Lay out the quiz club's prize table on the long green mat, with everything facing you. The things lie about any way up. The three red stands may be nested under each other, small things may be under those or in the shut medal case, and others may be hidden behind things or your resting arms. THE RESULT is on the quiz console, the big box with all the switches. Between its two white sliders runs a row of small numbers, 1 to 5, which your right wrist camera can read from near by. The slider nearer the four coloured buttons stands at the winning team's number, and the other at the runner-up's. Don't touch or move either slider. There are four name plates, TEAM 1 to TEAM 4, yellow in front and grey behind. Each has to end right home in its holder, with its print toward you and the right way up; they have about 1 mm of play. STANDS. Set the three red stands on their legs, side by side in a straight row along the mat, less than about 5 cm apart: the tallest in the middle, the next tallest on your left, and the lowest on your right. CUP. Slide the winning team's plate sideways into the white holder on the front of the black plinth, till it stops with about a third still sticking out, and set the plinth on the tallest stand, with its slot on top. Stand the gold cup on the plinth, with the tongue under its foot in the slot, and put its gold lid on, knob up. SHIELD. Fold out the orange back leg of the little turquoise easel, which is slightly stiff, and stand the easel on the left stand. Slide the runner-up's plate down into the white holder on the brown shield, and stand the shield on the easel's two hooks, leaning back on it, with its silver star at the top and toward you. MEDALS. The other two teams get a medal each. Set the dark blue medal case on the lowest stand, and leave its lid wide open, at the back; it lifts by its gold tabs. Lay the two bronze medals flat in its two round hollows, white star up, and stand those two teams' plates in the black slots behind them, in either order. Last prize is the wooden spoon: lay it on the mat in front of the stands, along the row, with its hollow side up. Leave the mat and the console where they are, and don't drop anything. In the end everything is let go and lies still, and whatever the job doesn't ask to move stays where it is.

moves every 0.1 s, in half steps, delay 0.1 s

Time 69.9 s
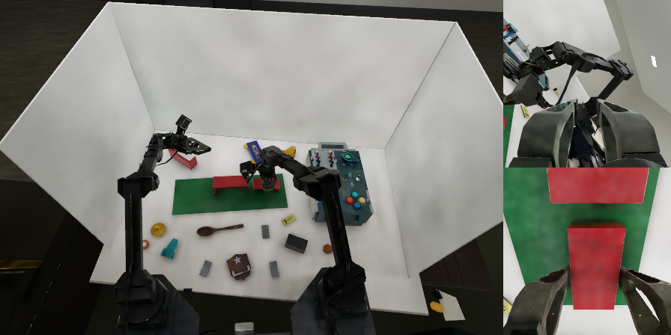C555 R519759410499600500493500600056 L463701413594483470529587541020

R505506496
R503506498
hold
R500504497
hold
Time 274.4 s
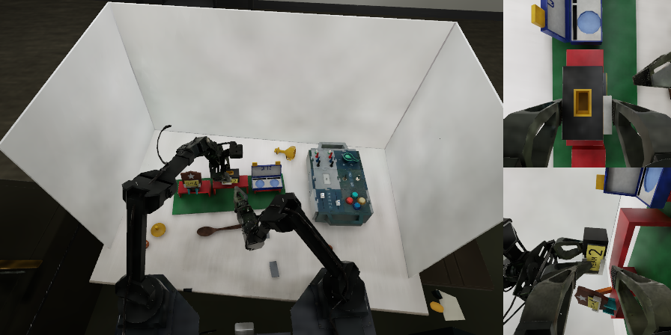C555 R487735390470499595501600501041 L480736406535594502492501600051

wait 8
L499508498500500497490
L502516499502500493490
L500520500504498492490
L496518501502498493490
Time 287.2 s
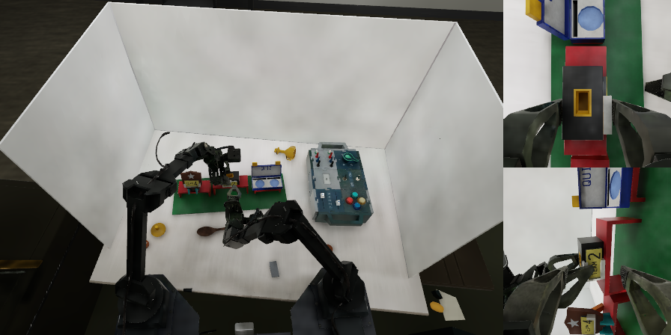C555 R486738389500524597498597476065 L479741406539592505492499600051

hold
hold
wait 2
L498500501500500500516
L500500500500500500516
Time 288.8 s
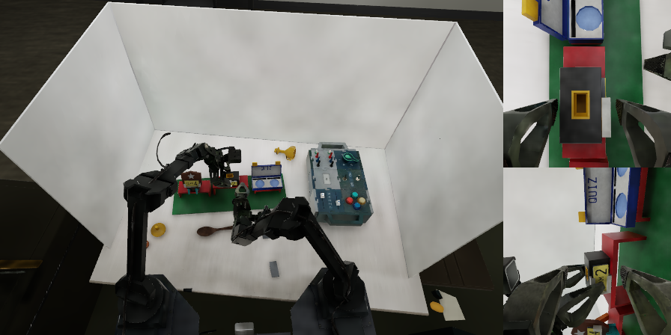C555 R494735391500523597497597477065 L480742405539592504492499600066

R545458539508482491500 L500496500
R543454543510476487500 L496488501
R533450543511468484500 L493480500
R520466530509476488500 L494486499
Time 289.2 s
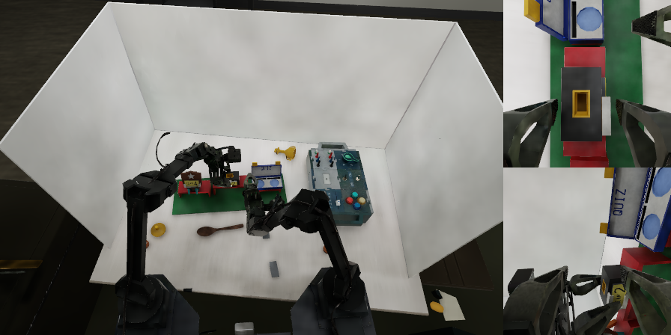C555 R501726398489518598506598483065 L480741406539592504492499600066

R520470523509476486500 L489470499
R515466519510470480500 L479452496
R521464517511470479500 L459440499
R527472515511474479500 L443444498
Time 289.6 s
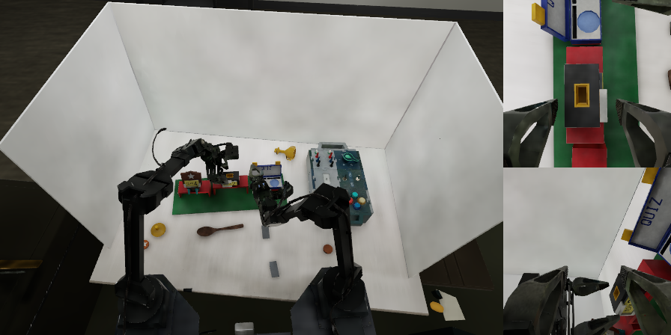C555 R505718403474513596516598491065 L477734405539592504493498600066

R516480505508478481500 L442454499
R519482498510476477500 L445462487501510504500
R522482493511470471500 L451464475500520507500
R530484490511470469500 L489482466503532510481
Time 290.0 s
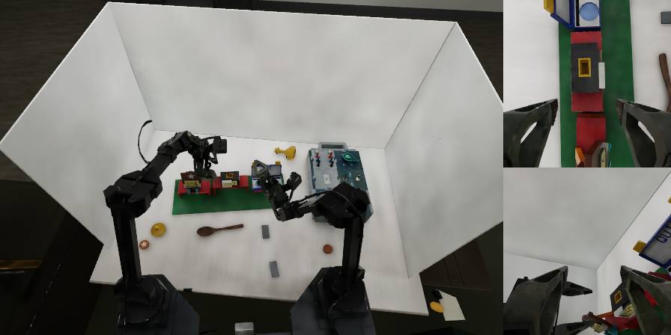C555 R508713403461510591528596502065 L467726404538592504496497600066

R532492486511472469500 L522500463504538512481
R527498477512470466500 L551518458503542513489
R529502472512470466500 L570524456503546513500
R536508468510472464500 L572526455504546512500
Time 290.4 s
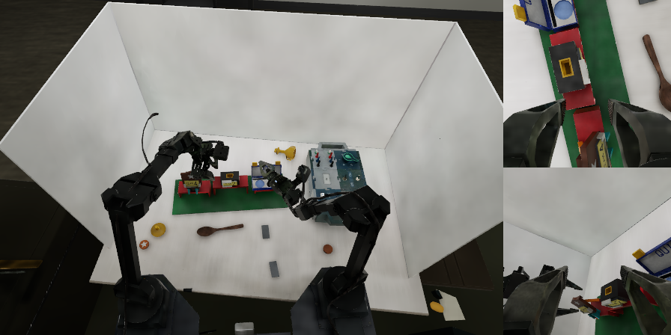C555 R514709400446511584544589516065 L469725399531595500518494598047

R537512466509474466500 L570530454501546512500
R535518460509474466500 L568532453503546510500
R537522456508474464500 L568534453504546512500
R539532452506476462500 L567542449503544513500
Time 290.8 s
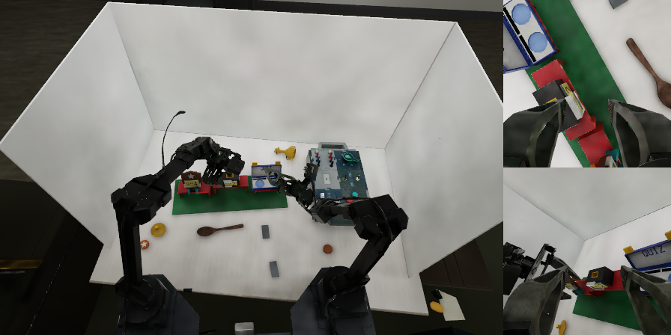C555 R520709394436517575557576531065 L480727392525597497544492589047

R541534451506476462500 L567546446501544514500
R542536450505478464500 L565544443503546513500
R545540448504478462500 L563544444503546513500
R546544445504478462500 L562544443503546513500
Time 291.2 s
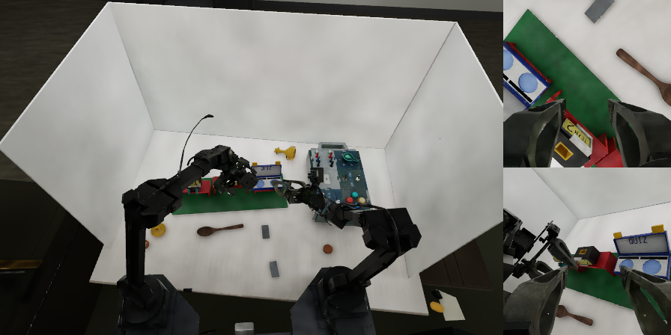C555 R527713385430529566566560544065 L492730384517598496567492574047

R547546443502478463500 L561542441503546513500
R548550441499480463500 L557542439501544512500
R548552438499480463500 L554542439503544510500
R534538459499486476500 L537536456502530509500
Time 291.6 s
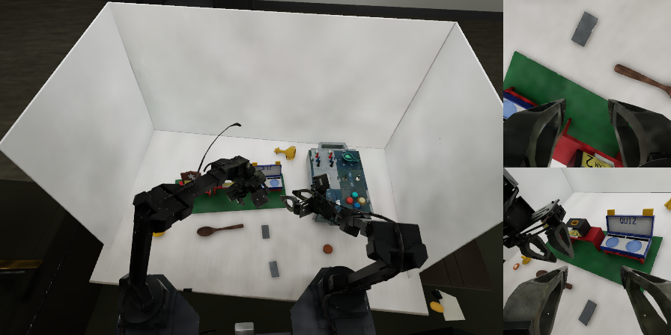C555 R534719374430543557572542556065 L502734375510599496585493553047

R534538459497488477500 L534536459502530509500
R539544452497486472500 L536540452503534510500
R534538462496490478500 L528538458500528510500
R535538460495490476500 L533540452502530509500
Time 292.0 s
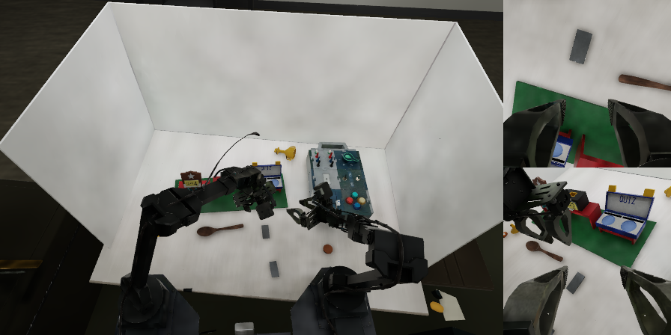C555 R541724366433553552572529563065 L508738369506600498593495536047

R536538455495488476500 L532540453502532509500
R536538458493488478500 L527540457502528509500
R530534464494492482500 L519548463499522508500
R524528472495494486500 L512552473499516506500
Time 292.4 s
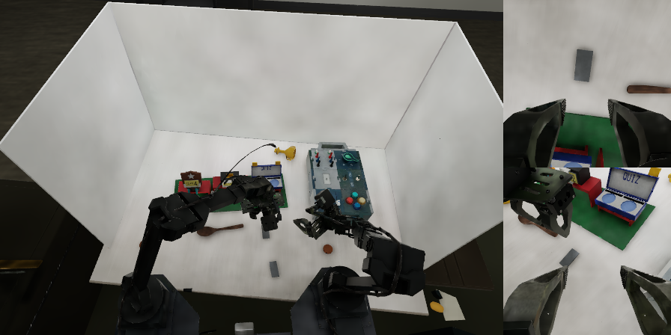C555 R546729359438563546570519569065 L514741363503600500598497520047

R519526475494496489500 L504552479498510507500
R515522481494498492500 L504546479499508506500
R513520485494498495500 L503542480499508506500
R510516487494498495500 L503538480498508504500
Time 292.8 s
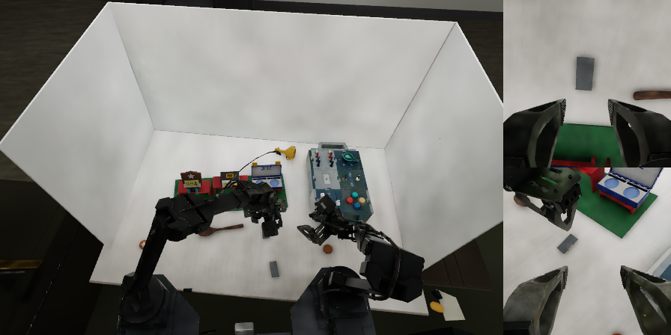C555 R549732355441568543568514572065 L515746361502600501599498515047

R510516487495500496500 L501538482496506505500
R507516487493500498500 L501538482496506505500
R510516487493502498500 L501536482496506505500
R508514491493502498500 L504532482498506504500
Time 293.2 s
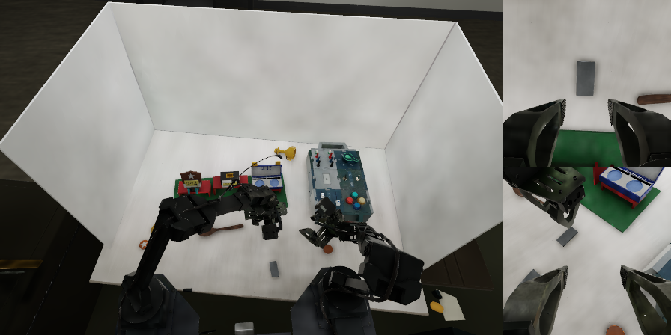C555 R551733353443571542567511573065 L515749360502600501599498513047

R505512496494502499500 L499528483496504505500
R502510499494504502500 L499524483496504505500
R500510497494504505500 L499520488498504504500
R502510499495504504500 L500518487
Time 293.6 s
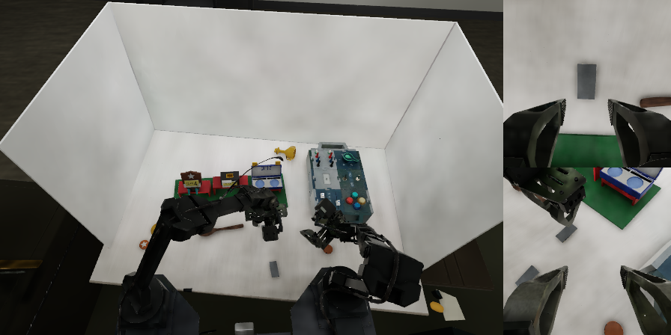C555 R552734352444572541567510574065 L516751360502600501599498512047

R500510497494504505500 L499520486496502505500
R499506498494504502500 L497520487496502505500
L499514488
L501506494
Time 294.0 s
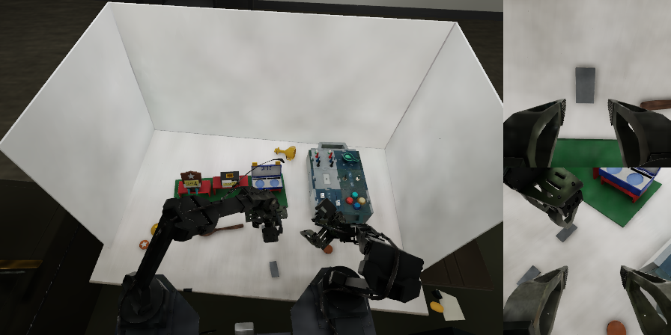C555 R552735352444572541568512572065 L516752359501600500599499511047

L500504497
hold
hold
hold
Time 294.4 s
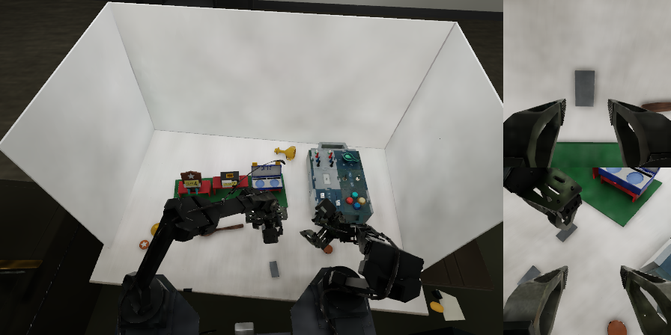C555 R552735352444572541568513572065 L516753358500600500599500510047

hold
hold
L503518500
L503532500500502500500
L506536501
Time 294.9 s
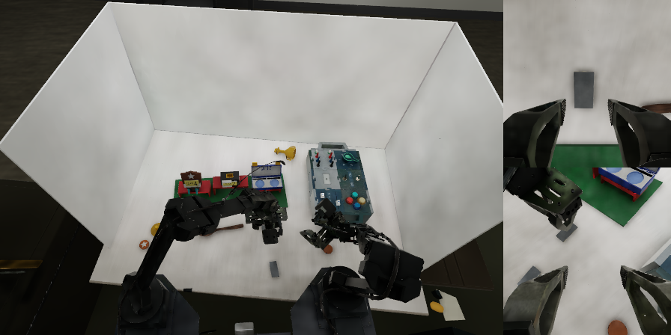C555 R552735352444572540568513572065 L515755358499600499599501510047

L504530502
L507524502
L505520504
L505518504
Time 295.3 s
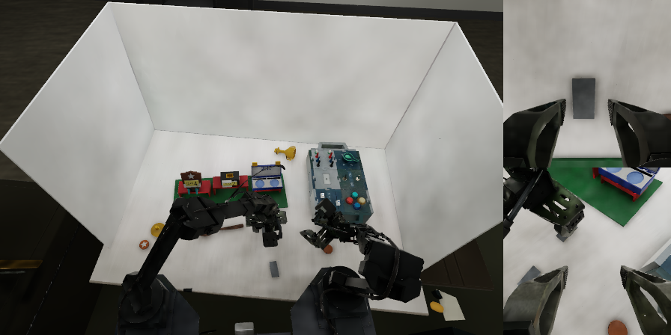C555 R552735352444572540568513572065 L516761358499600499599501510047

L505510504
L505510504
L504512505
L506514505
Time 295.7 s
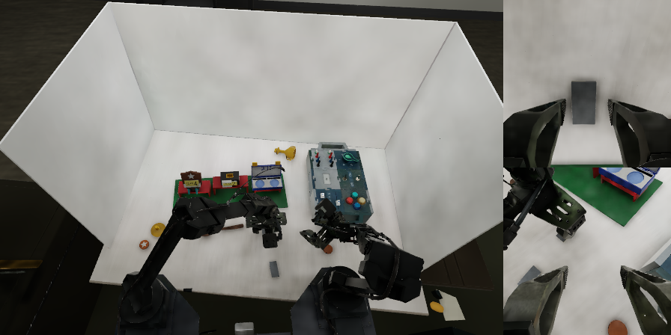C555 R552735352444572540568513572065 L516763358499600499599501510047

L506510505
L504506505
L502504503
L503504500
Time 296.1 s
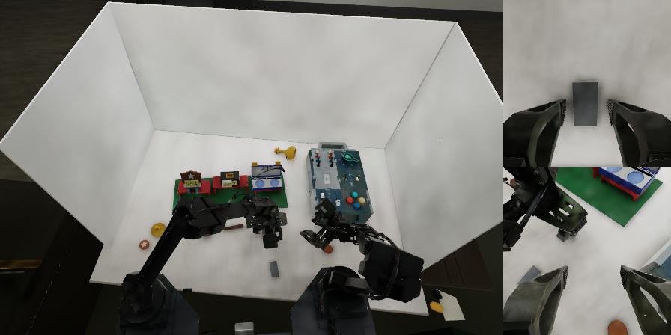C555 R552735352444572540568513572065 L516764358499600499600501510047

L502502503
L502504503
L502502503
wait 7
L497502500
L499498498
L497500500502500499460
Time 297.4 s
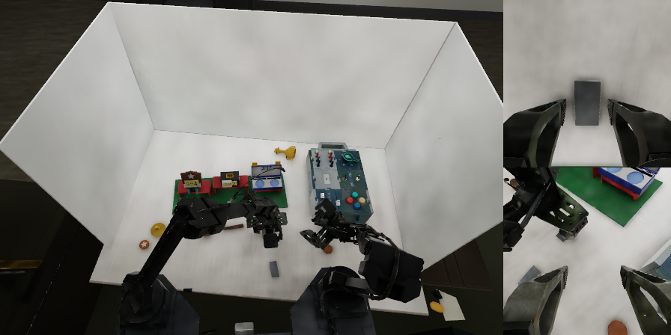C555 R552735352444572540568513572065 L517764358500600500600500510046

L500498500502500499460
L497498500500500500469
L495500496498500501474
L498498497500500500474
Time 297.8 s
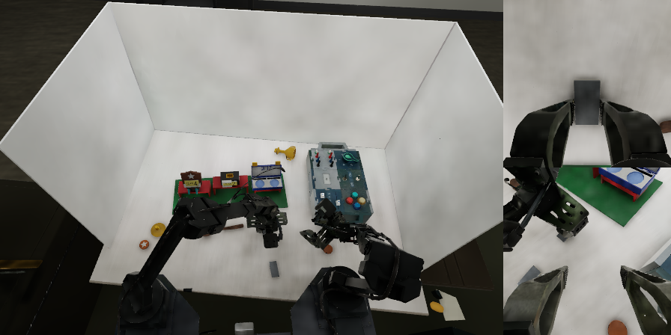C555 R552735352444572540568513572065 L517764359501600500600499510028

L496498498500500500474
L496498495
L496500498
L496500498
hold
L497482500
L499468498
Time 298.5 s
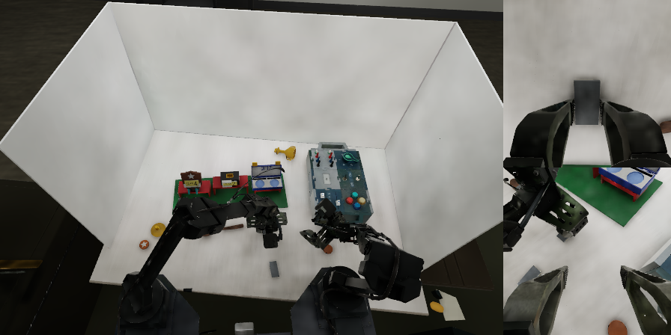C555 R552735352444572540568513572065 L517764358501600500600499510028

L494440502497498500490
L497414510495496496490
L500424510496496495490
R482488503504496512500 L481434515484488492490
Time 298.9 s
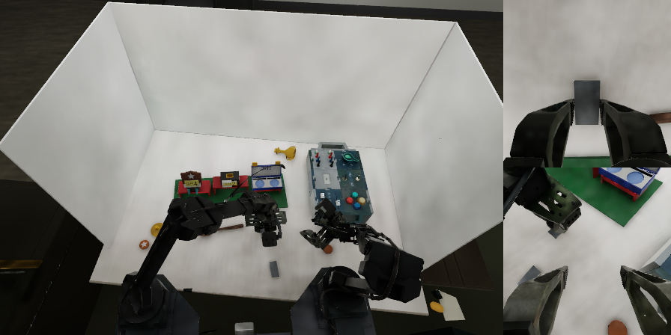C555 R552735352444572540568513572065 L515757356499600497600502509028

R465474510507494522500 L468438517473482488490
R452460517510494533500 L461432522467476483490
R446450521512494536500 L461432522467476480490
R447442523516494538500 L472430516468478474490
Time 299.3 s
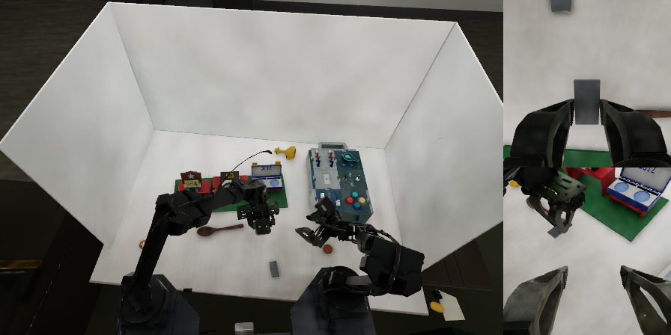C555 R546730354433562541564518575065 L508749357504598480598499518028

R449438522518494539500 L477430513468480472490
R458436524519496538500 L480426513470482468490
R463432528521498537500 L482424516473482465490
R469430529524500537500 L485420519476484463490
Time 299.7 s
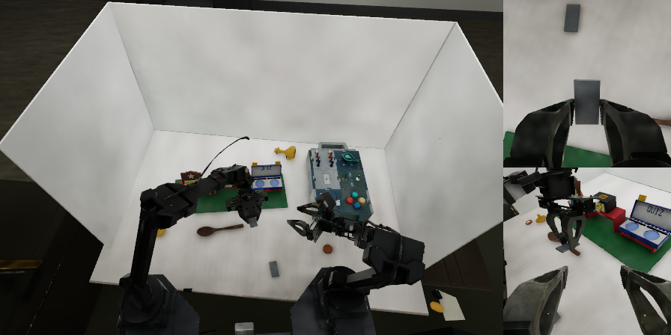C555 R537720358420540544556524579065 L503738358522590462595488529028

R475430527525502536500 L486418521478484461490
R486452518515502523500 L487414525481484459490
R494478509507500510500 L486412528484486457490
R499494506 L485414529490486457490
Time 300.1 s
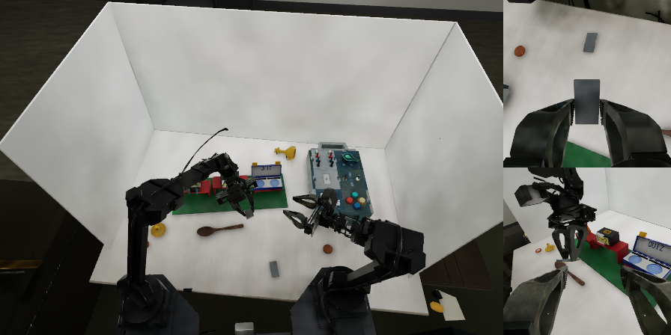C555 R533710361415521548552524582065 L500726361544577453588472538028

L485422529494488462490
L489432526496490468490
L491442522497492472490
L493450518499494478490
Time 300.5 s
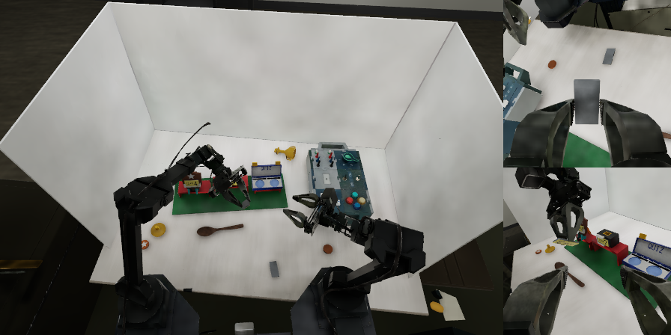C555 R533709362415520548552524582065 L498716365561563452579457544028

L492458516499494483490
L492462516502494486490
L494468515501494489490
L493470513500494487490
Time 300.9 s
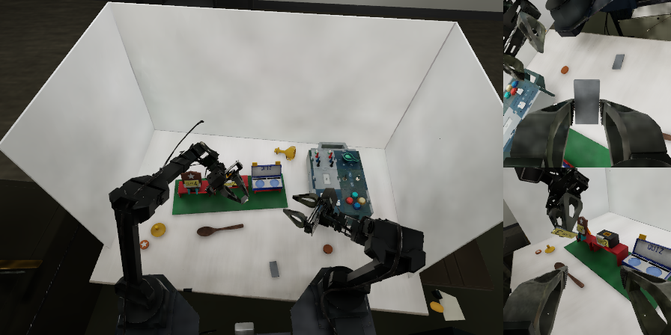C555 R533709362415520548552523582065 L497711366567557453574451546028

L493470513501494489490
L491468514501494489490
L493472513501496492490
L496478511501496494490
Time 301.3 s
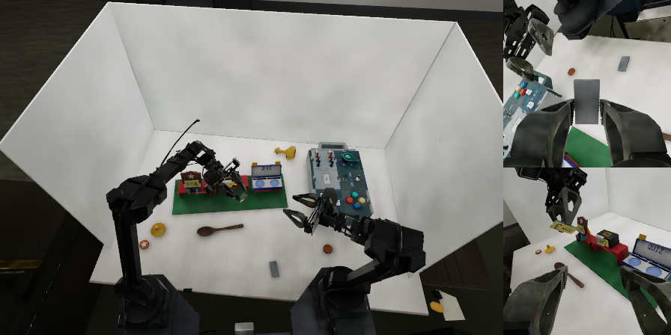C555 R533709362415520548552523582065 L496708367571554454571448547028

L497482510501498494490
L499484508
L499484508
L500486513
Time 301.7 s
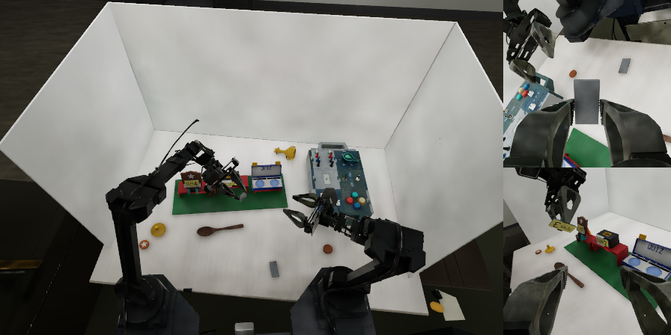C555 R533709362415520548552523582065 L495707367571552453570447548028

L497488510
L499490508
L501494504
hold
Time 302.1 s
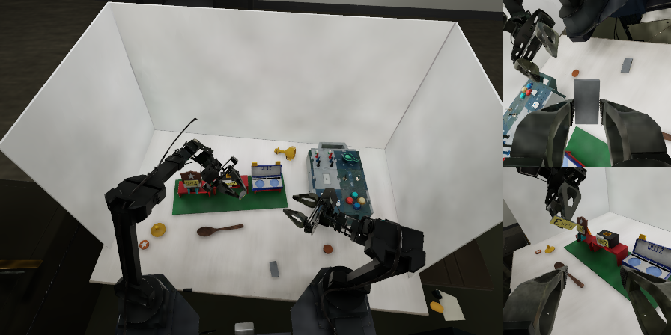C555 R533709362415520548552523582065 L495706368572552454569446548028

hold
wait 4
R488492504511502501500 L508498507490494503490
R477482510526502501500 L517496515479490506490
R467478513534504499500 L521498521467486510490
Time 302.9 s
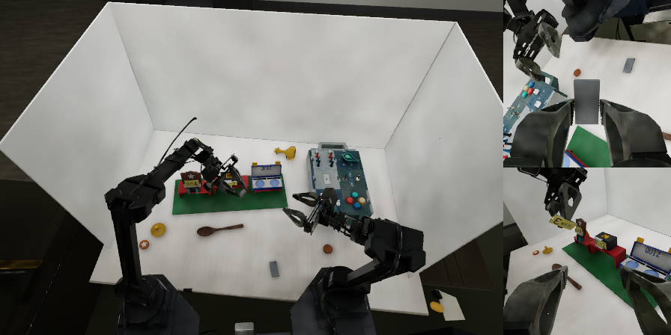C555 R533708363415517550553518583065 L496704369573551455568448551028

R464478512537506499500 L525502523461484512490
R466480511538510496500 L527504525457484513490
R469484512536512495500 L528504524457486513490
R473486511535514493500 L530508520457488513490
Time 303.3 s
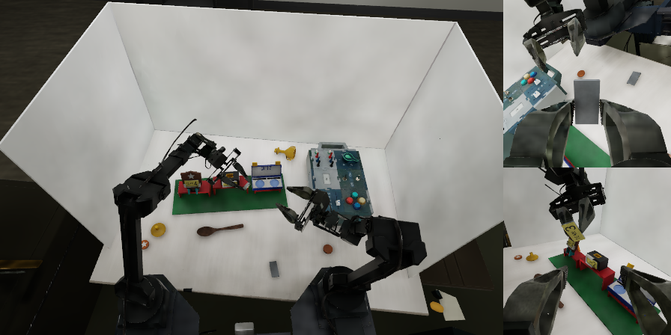C555 R527704367417506556556494583065 L499703375575546452564466569028

R475490509535516490500 L531506517459488512490
R480496507533518487500 L529508518458490514490
R484498505531518484500 L526506518458490514490
R487504503528520481500 L525506516458492514490
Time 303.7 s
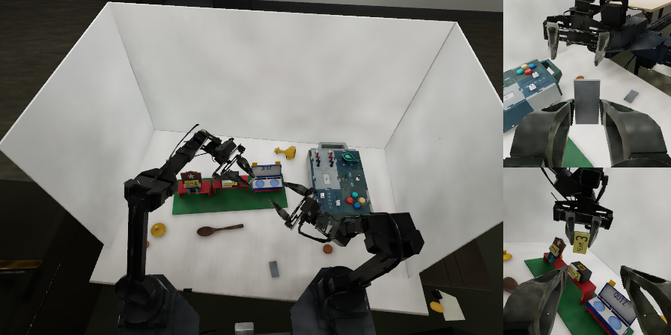C555 R522701369423497564561469573065 L503703379576539448559491580028

R490506503527520479500 L525508516458492514490
R492510499525520476500 L524510512458494514490
R497512500523520475500 L524508512459494516490
R497516500522520473500 L524508509459496516490
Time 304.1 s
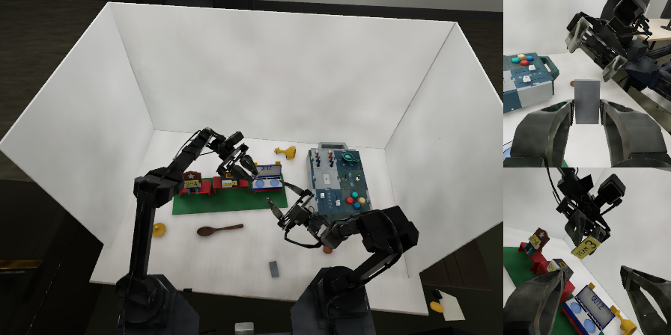C555 R520701371431495572563446556065 L506703382576532444553518583028

R499518498521520471500 L522510509459498516490
R494514505515514476500 L518510504465498514490
R492512509508510484500 L516508501476500511490
R493508513504508489500 L513508500483500508490
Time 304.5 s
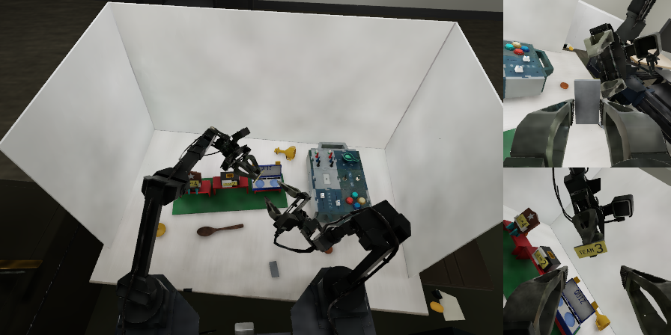C555 R519703372438496578557430542065 L509703384575526439548542577028

R488504514502504493500 L510508500486502505490
R487502513504504495500 L512510499486502505490
R489502511504502495500 L510508497488502504490
R490500507 L514510499479500509490
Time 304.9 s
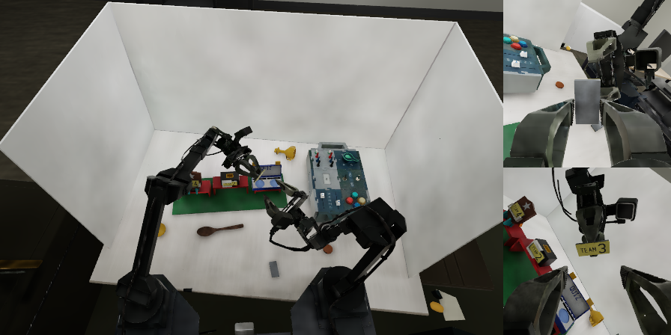C555 R518704375441497580555425538065 L509704385574524438545551573028

R495500504 L516510501469500516490
L514510499479502511490
L509508496490502503490
L508504497
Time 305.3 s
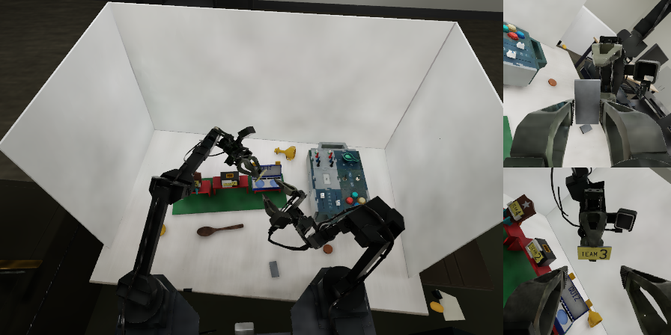C555 R517704375441497581554424537065 L510704386573520435541563566028

L506506495
L506506495
L505506496
L506504495
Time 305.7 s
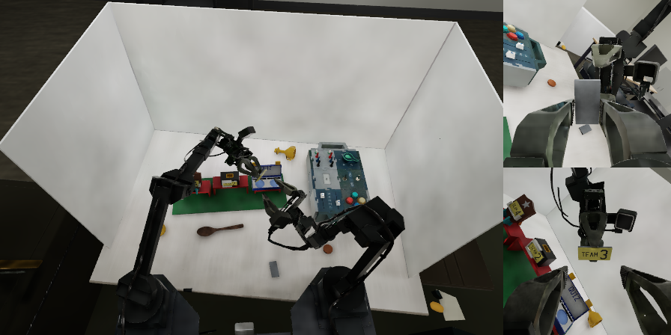C555 R517705375441497581554424537065 L511705386573520435541564565028

L505504496
hold
L503502498
hold
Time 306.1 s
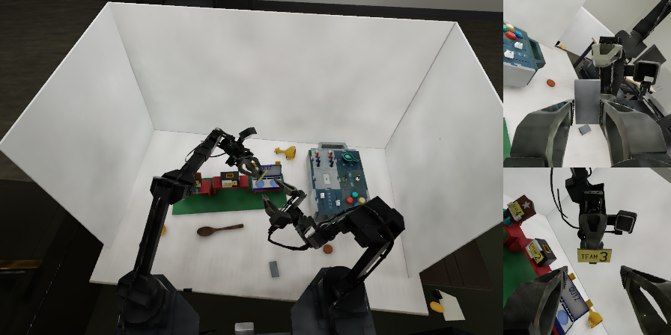C555 R517704375441497580554425537065 L511705385573519434541564565028

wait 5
R491494514497502500500
R483492523
R483490521
R487494520
R487498523
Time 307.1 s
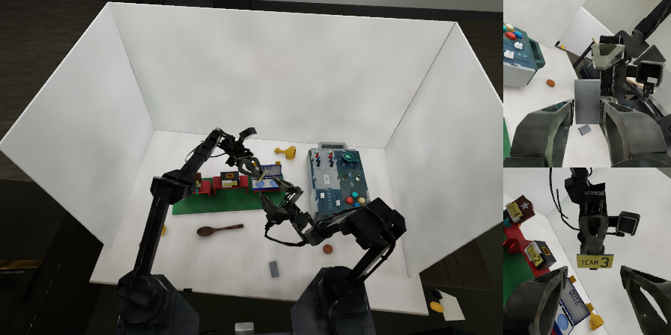C555 R514704378441499581554425538065 L511705385573519434541564565028

R488500517
R488504514
R491504514
R489502516
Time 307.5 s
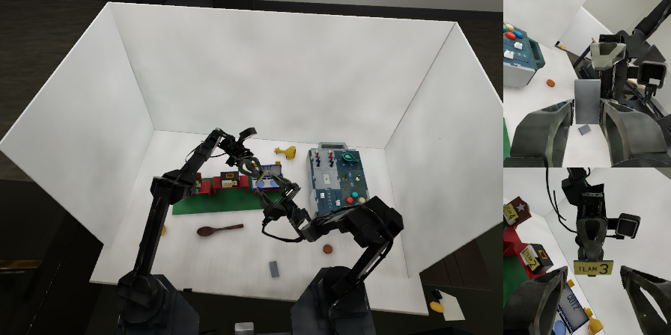C555 R512703381441498581554425538065 L511705385573519434541564565028

R493504513
R493502513
R493502513
R493504510
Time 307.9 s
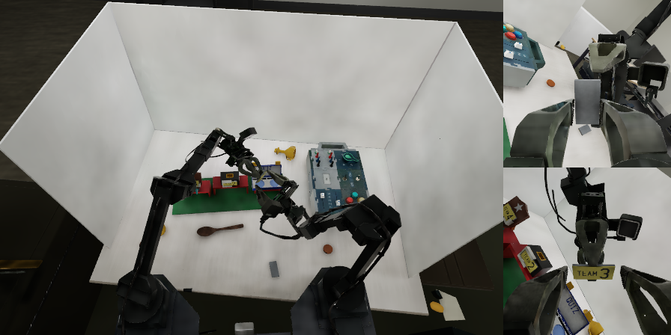C555 R511703383441498581554425538065 L511705385573519434541564565028

R498504507
R500502503
R498504501
R501504502
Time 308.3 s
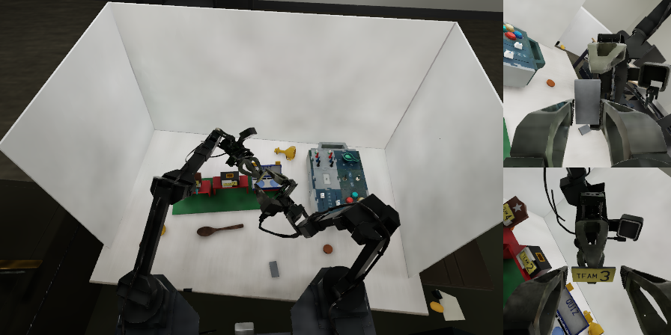C555 R510703384441498581554425538065 L511705385573519434541564565028

hold
hold
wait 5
R500500500500502500460
R500500500498500501460
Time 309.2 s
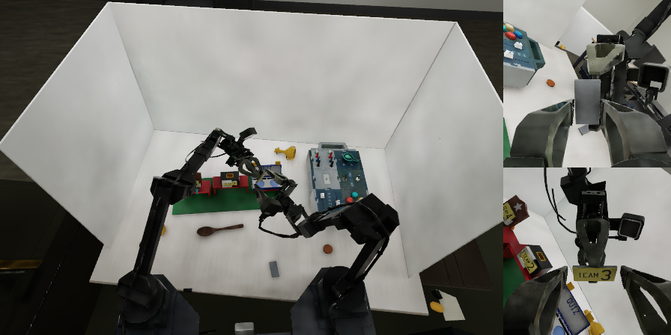C555 R510703384441499581554425538060 L511705385573519434541564565028

R500500500500500500460
R500500500500500500460
R499498498500500500460
hold
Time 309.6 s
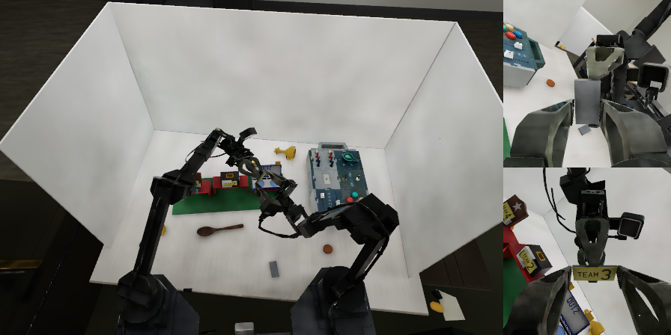C555 R510703384442499581555425538055 L511705385573519434541564565028

hold
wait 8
L498500501500500500516
L500502500500502500516
L500500500500500500513
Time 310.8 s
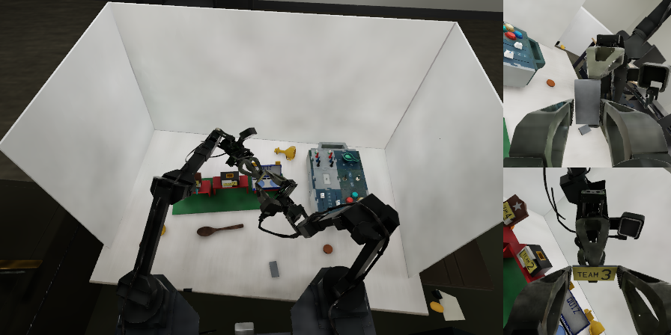C555 R510703384442499581555425538055 L511705385573519434541564565035

hold
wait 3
L495498504
L490494507
L482494516
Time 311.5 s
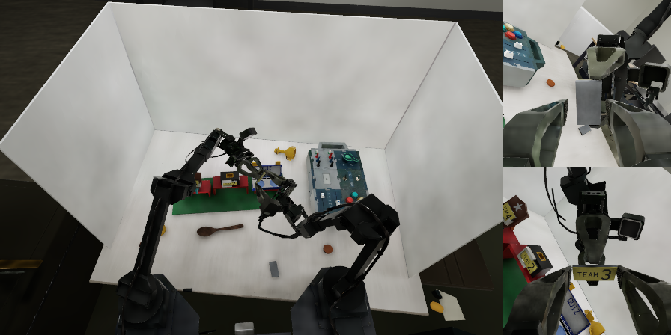C555 R510703384441499581554425538055 L511705385573519434542564565042

L474494525
L477496523
L476496521
L477494520
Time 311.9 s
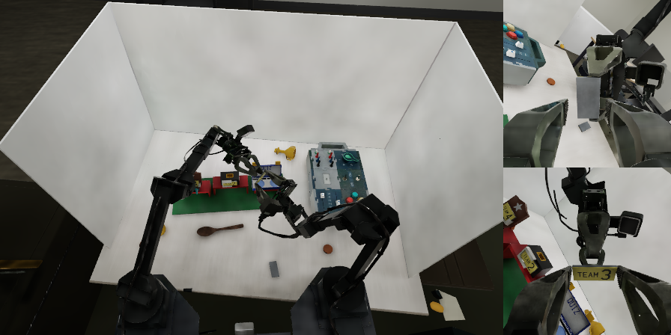C555 R510703384441499581555425538055 L509704388572519434542564564042

L479496519
L479496519
L481492517
L481494517
